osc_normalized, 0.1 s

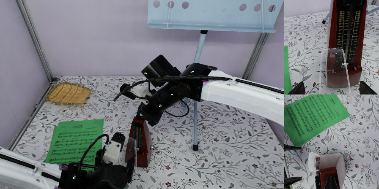R 259 26 212, 22 55 -80, 93 -38 -1, 0. L 179 82 114, 87 -32 -37, -35 -94 -3, 74. Camera -165 8 671, 76 2 -65, 2 -100 -1

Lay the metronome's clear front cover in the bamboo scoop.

[0.000, 0.000, 0.000, 0.000, 0.000, 0.000, 1.00, 0.008, -0.005, -0.004, -0.008, 0.000, 0.000, -0.57]
